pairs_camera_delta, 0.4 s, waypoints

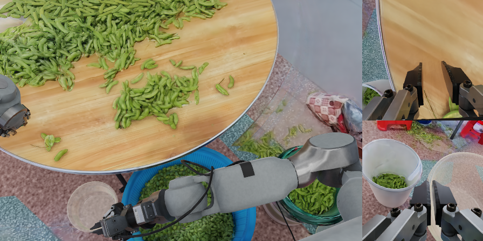R -232 289 820, -81 36 45, -32 -93 18, 7. L -455 23 876, -29 24 93, 61 -70 37, 22. Camera 830, 0 -46 -89

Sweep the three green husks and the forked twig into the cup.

R: position x=-55 y=-4 z=+36 rotation rx=-0.2 ry=+0.8 rz=+0.4 grip=-7 | L: position x=-2 y=-1 z=+21 rotation rx=-0.2 ry=-2.3 rz=-5.7 grip=-1
